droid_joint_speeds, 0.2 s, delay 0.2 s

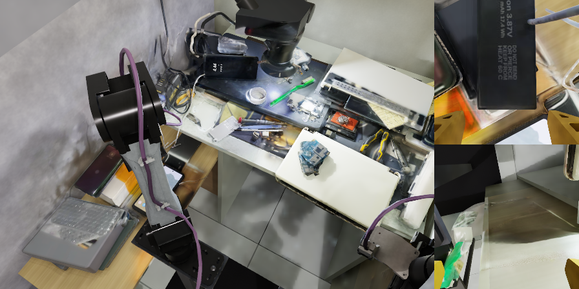R joints -33 54 47 -76 -4 -112, 127 -234 285, 14 0 -99, 97 -18 14, 93. L joints 51 109 30 17 -6 -8, 190 428 88, 21 42 -88, 88 -48 -2, 62. Camera -118 2 868, 48 27 -83, 49 -87 0

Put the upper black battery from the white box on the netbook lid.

[0.00, 0.00, 0.00, 0.00, 0.00, 0.00, 0.00, 0.01, 0.11, 0.05, 0.06, 0.01, 0.01, 0.32]
